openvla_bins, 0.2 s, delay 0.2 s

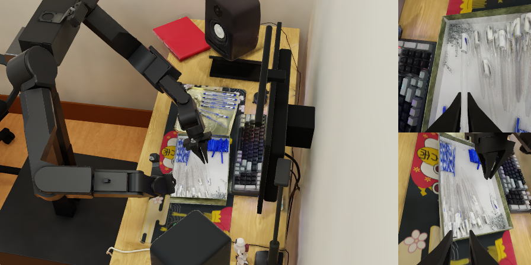R -95 170 2046, 42 -4 91, 90 -14 -42, 21. L 22 100 2160, 33 91 24, -94 29 19, 8. Camera 1726, 0 -68 -74

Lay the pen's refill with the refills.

128 128 128 128 128 128 55 126 134 134 122 127 129 0
